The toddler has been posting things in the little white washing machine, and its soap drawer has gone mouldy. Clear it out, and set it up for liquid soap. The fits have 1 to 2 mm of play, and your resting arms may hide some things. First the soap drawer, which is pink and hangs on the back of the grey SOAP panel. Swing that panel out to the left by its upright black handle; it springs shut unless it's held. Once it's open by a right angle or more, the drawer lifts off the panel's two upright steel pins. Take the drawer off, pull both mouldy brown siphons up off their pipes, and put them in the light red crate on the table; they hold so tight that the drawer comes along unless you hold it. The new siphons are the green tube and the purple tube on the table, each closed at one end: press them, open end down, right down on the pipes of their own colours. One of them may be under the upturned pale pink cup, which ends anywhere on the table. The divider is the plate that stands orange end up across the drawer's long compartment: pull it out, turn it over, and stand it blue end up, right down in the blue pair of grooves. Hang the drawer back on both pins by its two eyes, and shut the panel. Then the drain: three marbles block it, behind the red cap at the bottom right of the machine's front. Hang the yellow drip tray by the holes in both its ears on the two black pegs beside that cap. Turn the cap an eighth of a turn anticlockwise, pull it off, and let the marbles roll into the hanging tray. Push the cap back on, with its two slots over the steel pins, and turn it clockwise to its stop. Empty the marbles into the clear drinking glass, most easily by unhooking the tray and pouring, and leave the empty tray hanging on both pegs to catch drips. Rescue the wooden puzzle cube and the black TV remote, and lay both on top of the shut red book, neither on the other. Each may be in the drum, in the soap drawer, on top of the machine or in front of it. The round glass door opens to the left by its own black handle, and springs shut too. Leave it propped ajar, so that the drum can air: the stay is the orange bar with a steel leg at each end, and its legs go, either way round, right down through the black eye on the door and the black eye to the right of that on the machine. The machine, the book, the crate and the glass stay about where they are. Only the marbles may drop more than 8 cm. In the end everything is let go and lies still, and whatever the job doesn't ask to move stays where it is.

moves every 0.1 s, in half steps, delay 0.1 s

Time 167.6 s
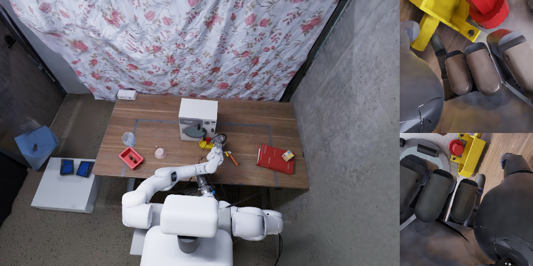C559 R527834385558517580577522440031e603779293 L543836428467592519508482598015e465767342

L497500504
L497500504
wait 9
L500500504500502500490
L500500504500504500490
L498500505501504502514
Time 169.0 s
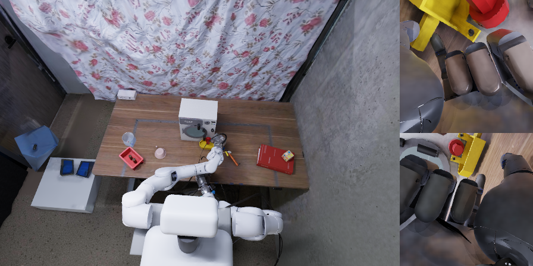C559 R527834385558517580577522440031e603779293 L543836428467592519509483598015e465767343

L497500504501502502506
L497500504
L496502500
hold
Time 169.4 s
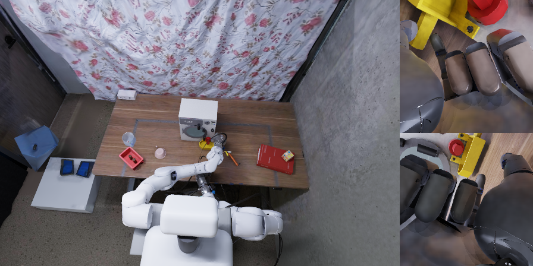C559 R527834385558517580577522440031e603779293 L544836429467592520510483598018e465766343

hold
hold
L500500500500500500513
L500500500500500500513
L500500500500500500506
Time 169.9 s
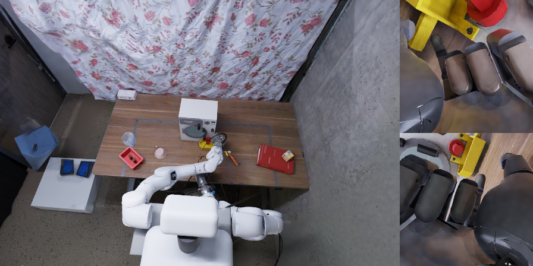C559 R527834385558517580577522440031e603779293 L543836429467592520510483598025e464766343

hold
hold
hold
L506484495
L513468491
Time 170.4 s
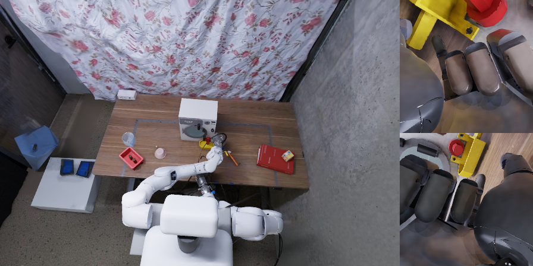C559 R527834385558517580577522440031e603779293 L543836429467592520510483598027e464766343

L517448477502500495500
L515440463503498489500
R522496502496490497500 L490452442507492467500
R544492502492480493500 L467466427511486447500
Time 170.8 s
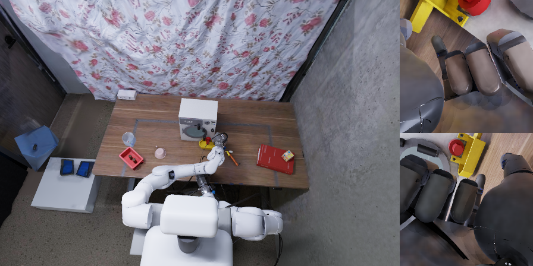C559 R527834385557517580578521441031e604777293 L545825424473594521506480598027e459768343

R560486507491476491507 L449488432508482442500
R557482509493476495507 L452486446510482441500
R557482509493476495506 L451482467509482439500
R557482511492476493505 L450486478507480440500
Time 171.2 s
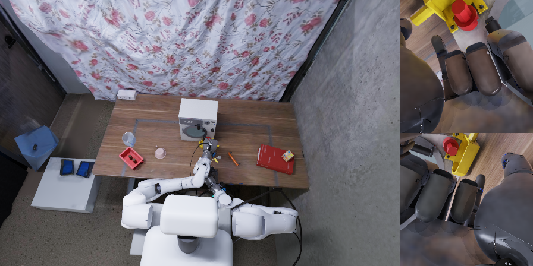C559 R536834385545521587586515452033e617765293 L537819415505596529488472595027e443779330

R537482510497486495500 L448484487508480442500e464546366
R514486510 L446484488510480441500
R496494502 L440486489509478439500
L439488491507478440500
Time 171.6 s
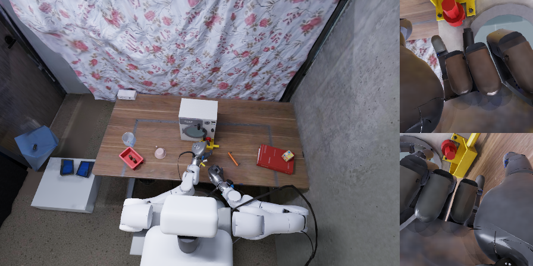C559 R544832386536523590591510461037e624754292 L528813412544579541462475589027e435789303

R496498502 L445484506507480440505
L446482522510478441505
L443482546510478441500
L448484561510480441500
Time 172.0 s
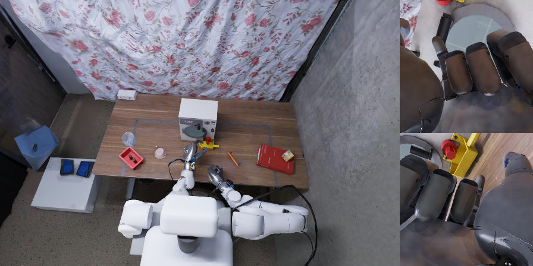C559 R544832386536523590591510461037e624754292 L518807414568550554442490581031e436790289

L465492545506486468500
L487500518501494493500
hold
hold
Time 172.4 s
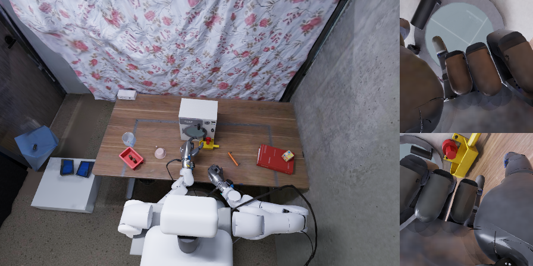C559 R543832386536523590591510461037e624754293 L513806421572535560436500577031e441791290

hold
L514506518
L527514534
L533514537
L531512533
L527512526
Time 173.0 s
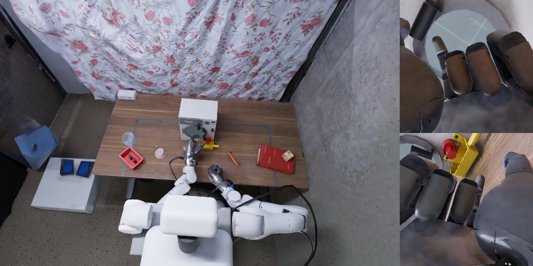C559 R543832386536523590591510461037e624754293 L516808426571535561435500576031e444791295

L525510523e536496517
L518506513500500500490e531498507
L508504507499500498490
L502504504500500500486
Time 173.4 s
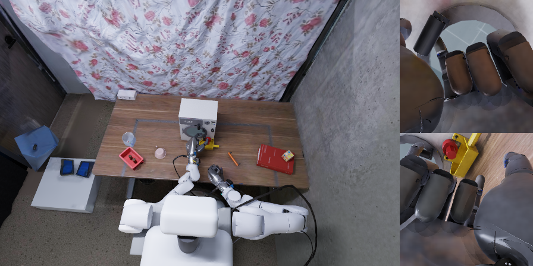C559 R543832386536523590591510461037e624754293 L522810430571535561435500576027e451790299

L502502504500500500490
L501502493500504500500
L497500481e496504475
L491502471500506500500e489504465
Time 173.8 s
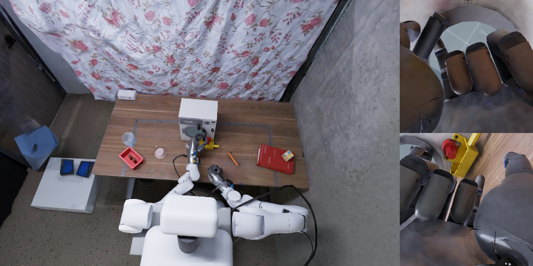C559 R543832386536523590591510461037e624754293 L522810431572534560436500577013e451790300

L490506467499508498500
L480504461500510500500
L471504454498510501500
L465504451498512501500
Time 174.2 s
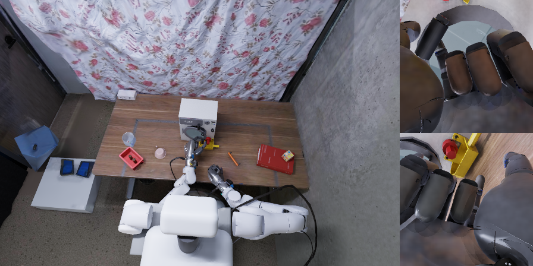C559 R543832386536523590591510461037e624754293 L520810425575534556440499580013e446791293

L463504451499512498500
L458504454500512500500
L457504457500512500500
L453504461498512501500
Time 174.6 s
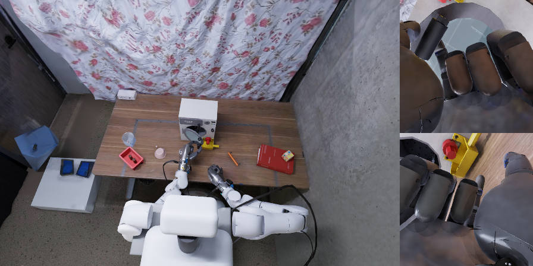C559 R543832386536523590591510461037e624754293 L512810414581534549448500586013e434790285

L450504465498512501500
L448502469500512500500
L447502471500512500500
L445502477501512502500
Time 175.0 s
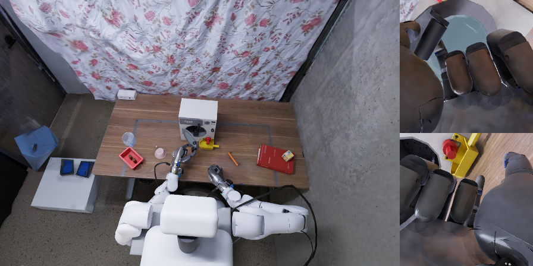C559 R543832386536523590591510461037e624754293 L503811408585534541456500590013e423787280

L442502480501512502500
R469484536497494499506 L441502486498512501500
R440468572494486497506 L441506490498512501500
R422444597496482497509 L439506496499512503500
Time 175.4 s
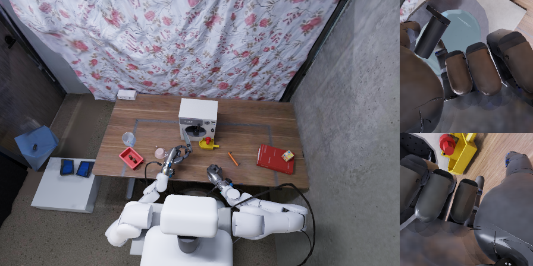C559 R540832389534526591593508463041e623755296 L492810404588533533465500594013e413783280

R422440602497482499507 L438506498499512503500
R424442601496482497508 L438504503501512502500
R428446601497482495506 L440504506501512502500
R428444601498482496509e456510579 L445504511499512503500
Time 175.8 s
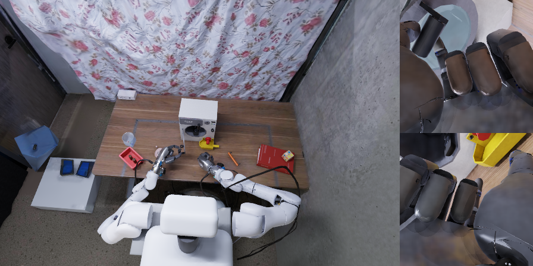C559 R524824407521530593597504476051e617757310 L480810404591534525473500596013e405778283

R428446601496484497507e448506581 L451504514498510501500
R431448601495484496509 L458504515498508501500
R431448601495484496507 L463502515501508502500
R462464565499492498500 L478500509
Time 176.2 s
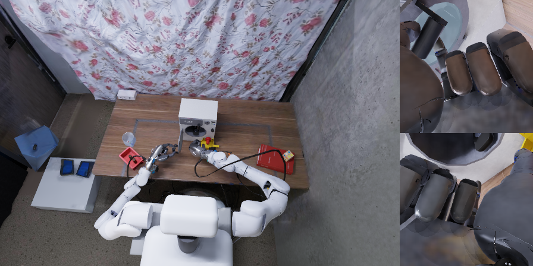C559 R510817423511534593599501488061e608758325 L472811406592534519479501598013e402776288

R490480528 L491502505
R504502503
R501504497
R501504497
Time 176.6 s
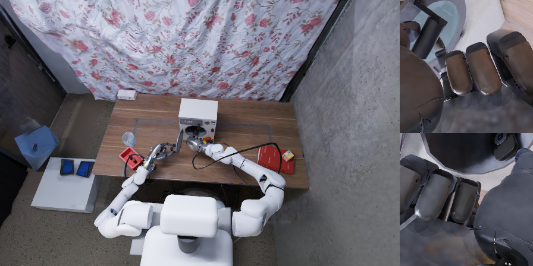C559 R505812431508534594600501491064e603756332 L469811407592534518481500598013e401776290

R501504497
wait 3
R503512528488500499491
R505524556475500500491
R508514577478502498492
R511506578484502499495
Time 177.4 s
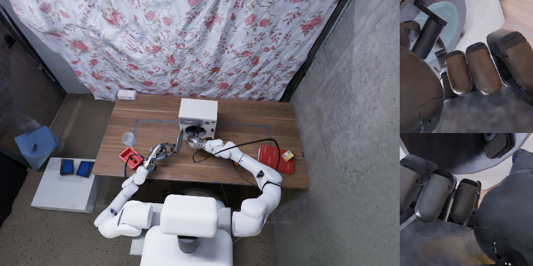C559 R505817436507545589600499492056e599754337 L469811407592534517482500598013e401776290

R507508562491502500500
R509508552
R503512532
R502512521
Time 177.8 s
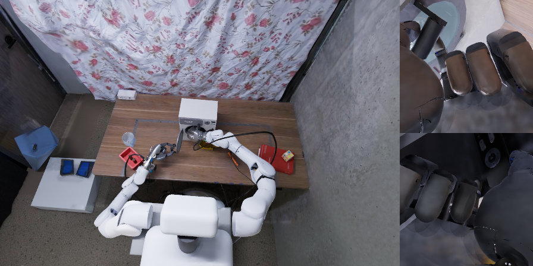C559 R506819447508550586600498492052e591751344 L469811407592534517482500598013e401775290

R502506512500500500494
R503506505502500499494
R501504502502500499489
R498504501500500500491
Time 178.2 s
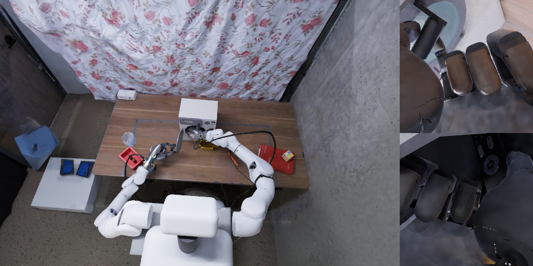C559 R507820449508550586600498492042e589751345 L469811407592534517482500598013e401775290

R498504501500500500488
R500506500500500500491
R500504500500500500493
R499504498500500500493
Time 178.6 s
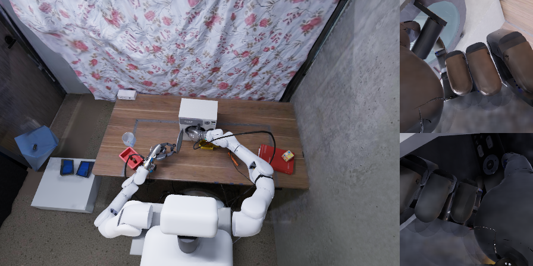C559 R507820450508550586600498492035e589751345 L469811407592534517482500598013e401775290

R501504497500500500493
R501504497
R499504498
R499504498
R501504497
R501504497
R501504497499500498504
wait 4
R501490493
R501478488
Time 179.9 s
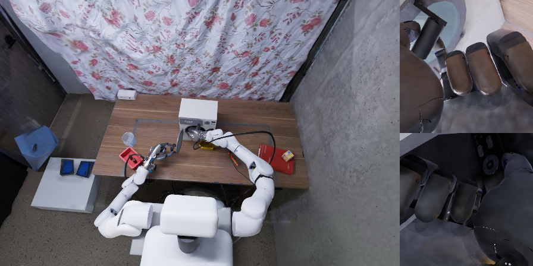C559 R506820449508549587600498491035e590751345 L469811407592534517482500598013e401775290

R498478470
R493478456
R488480447
R487482446
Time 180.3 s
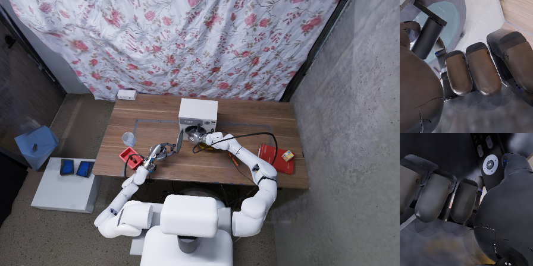C559 R507820441509551586600496491035e594752342 L469811407592534517482500598013e401775290

R491482471
R495484494
R498482510
R499480512
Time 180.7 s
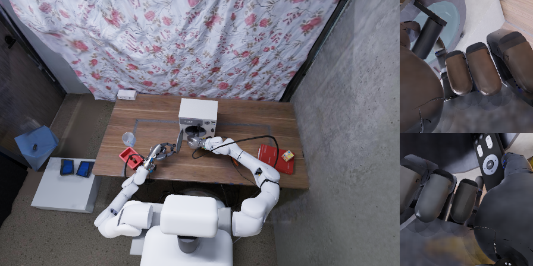C559 R506820434509551586600496492035e597753339 L469811407592534517482500598013e401775290

R498480513
R498482513
R497486508
R498490505
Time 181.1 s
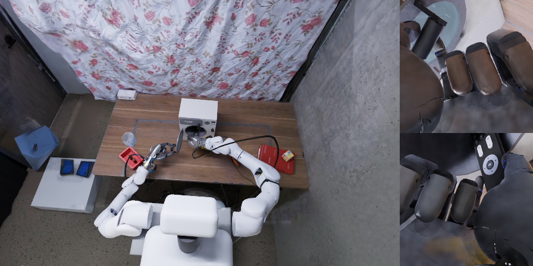C559 R505819435509550586600497492035e597753339 L469811407592534517482500598013e401775290

R500494504
R501496502
hold
hold
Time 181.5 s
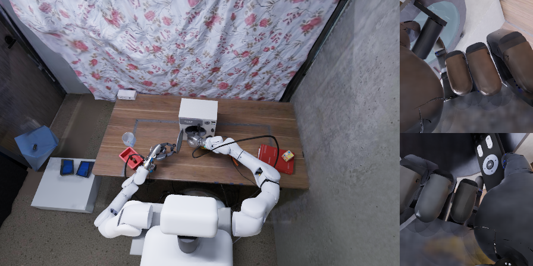C559 R505818435509550586600498492035e598753338 L469811407592534517482500598013e401775290

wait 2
R497500468
R494500436
R489504413
R489504409
R497502416
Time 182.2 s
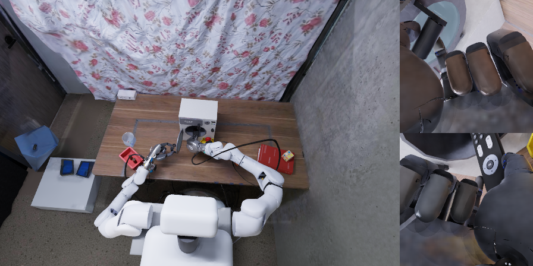C559 R505817424509549586600497491035e603755333 L469811407592534517482500598013e401775290

R503500419499502503500
R521498428498508501500
R535498432498510501500
R556494444498514501500
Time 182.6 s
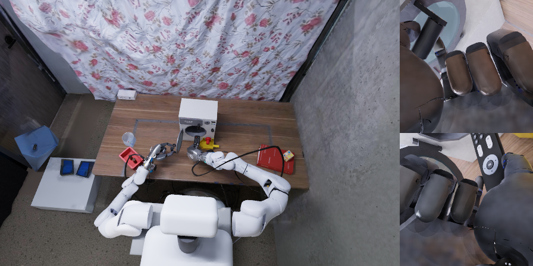C559 R508816409512550586599498487035e610755325 L469811407592534517482500598013e401775290

R571492450498518501500
R582494462498524501500
R588498470498526501500
R593504483496532500500
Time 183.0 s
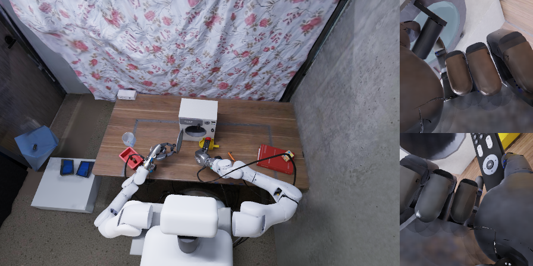C559 R523814401524551583596499472035e619751314 L469811407592534517482500598013e401775290

R596510493496536500500
R599514507496540502500
R604520513496544502500
R606520517496544502500
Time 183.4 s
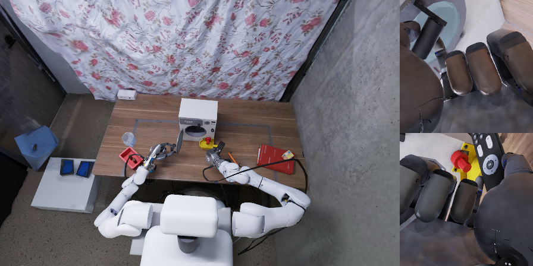C559 R543815401545553572585499447035e624747306 L469811407592534517482500598013e401775290

R606522517496542502500
R606520517498538501500e506502477
R606518512497536499500e506500477
R606518508497530499500
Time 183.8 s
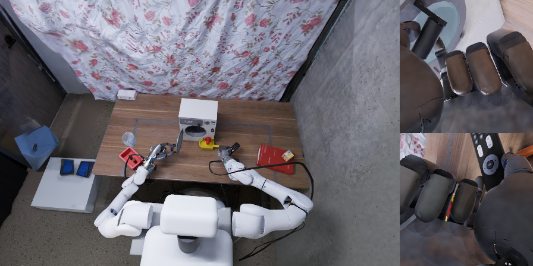C559 R563818405563555555566499425035e626746302 L469811407592534517482500598013e401775290

R605516506500524500500
R606514504499518498500
R603514498499514498500
R602510496501508497500
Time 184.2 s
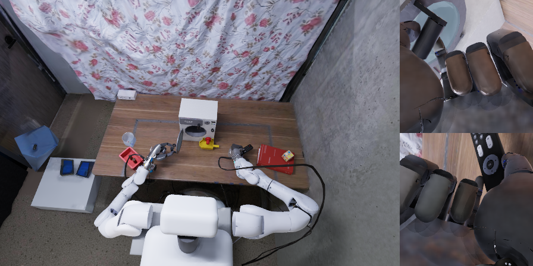C559 R584820407571555545554499416035e629741298 L469811407592534517482500598013e401775290

R602510492503504496500
R604512491e513454468
R604512488500500496500e506476456
R604512487502500495500
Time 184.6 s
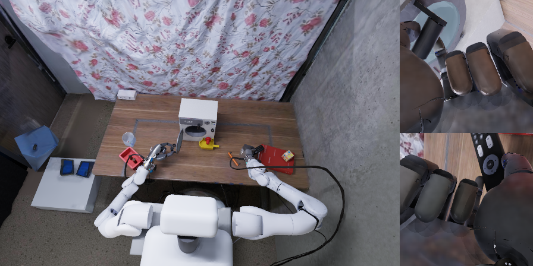C559 R600821406572554544552500415035e632732293 L469811407592534517482500598013e401775290

R608514482502500495500
R615520478
R618520479499500494500e499500455
R578532482e498522470
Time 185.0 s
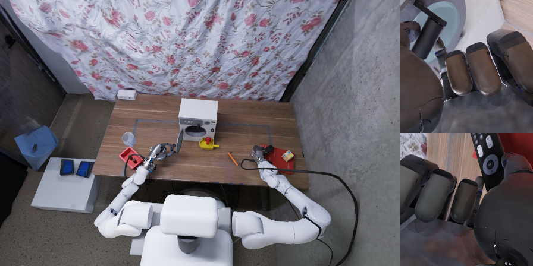C559 R621822406573551546553501415035e632731285 L469811407592534517482500598013e401775290

R536546486
R507542492
R504530498
R503514501e492538484
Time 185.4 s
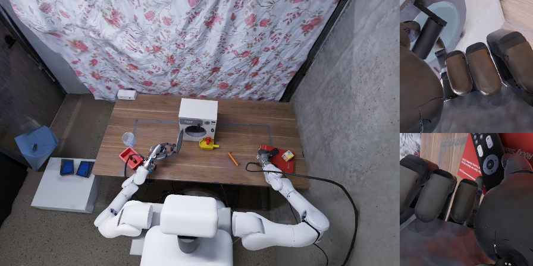C559 R628828404574550546553500415035e631736281 L469811407592534517482500598013e401775290

R500512496e493528483
R501510493
R502510490
R502510490
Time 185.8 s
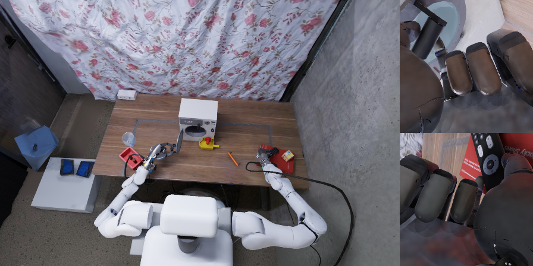C559 R628829405574549546553501415035e630740280 L469811407592534517482500598013e401775290

R500510491
R501510493
R501510493
R499508494
R499508494
R500508496
R500508496
R500506496
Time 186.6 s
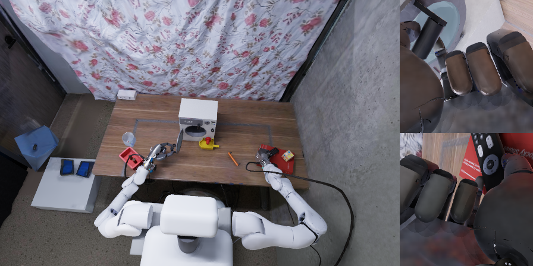C559 R628829405574549546553501415035e630740280 L469811407592534517482500598013e401775290

R500506496
R499506494
R499506494
R500508496
R500508496
R500506496
R500506496500500500514
R501504497500500500509
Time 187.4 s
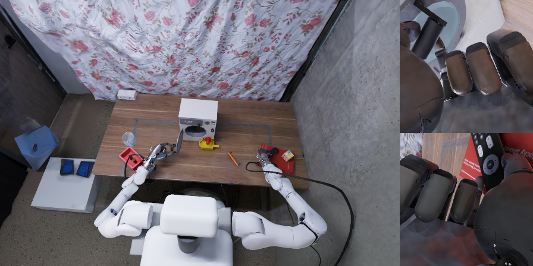C559 R628829405574549546553501415035e630741280 L469811407592534517482500598013e401776290

R501504497498500501516 L513500495500496500500
R500488509503500501514e489534483 L528500490500492500500
R487456505503500501507e493522470 L544498484499492498500
R475428495 L549498481499490498500
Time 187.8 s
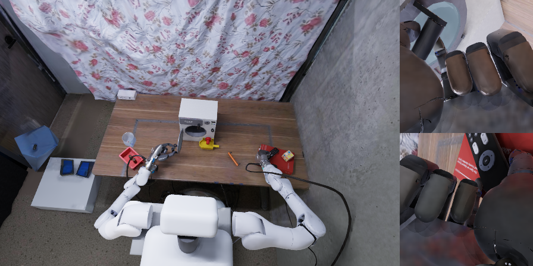C559 R628830402574550545553498415051e629743278 L472811406591535521478500598013e402776287

R464422505506512512500 L555498485499488498500
R463434515508526523500e487534484 L562498485499488498500
R457460520507538535500e477564494 L567498490501488497500
R453468531511544542500 L565498495501488497500
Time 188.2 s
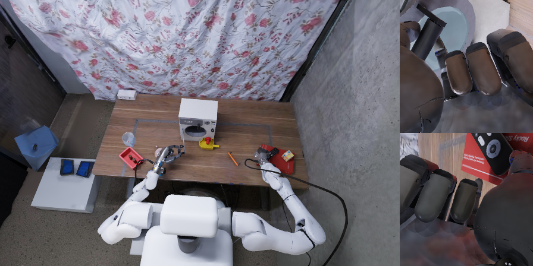C559 R621823400572560534540503408051e627747273 L483811404589535528470500595013e407779282

R453472536511546544500 L566498502499488498500
R452478534510548545500 L565496507500486500500
R452480534510548545500 L564494514501486497500
R451480532510548545500 L564494519501488497500
